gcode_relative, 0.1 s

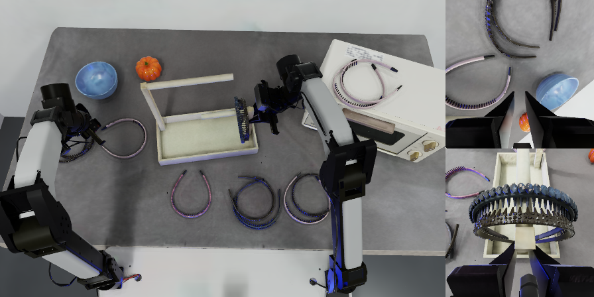R 438 -72 95, -10 64 -76, 99 14 -1, 15. L 426 397 97, 45 6 -89, 65 67 37, 15. Camera 4 0 929, 38 1 -93, 1 -100 -1

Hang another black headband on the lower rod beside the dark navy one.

T1 G91 G1 X0.0 Y0.0 Z0.0 A0.0 B0.0 C0.0 S0.0
T2 G91 G1 X0.8 Y15.4 Z0.0 A-1.8 B3.1 C6.8 S15.2
